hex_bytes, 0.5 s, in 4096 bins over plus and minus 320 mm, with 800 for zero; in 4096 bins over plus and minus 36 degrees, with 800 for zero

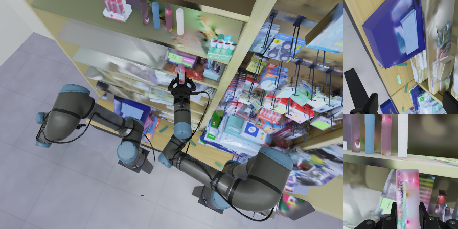R 51 783 525, 3 6 100, 100 -9 -2, 31. L -628 1289 469, 58 77 26, 45 -57 69, 88. Camera 1875, 0 93 37, 100 0 0

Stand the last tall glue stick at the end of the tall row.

AB788F91D62A9FD8D9FFF800800800800800800000
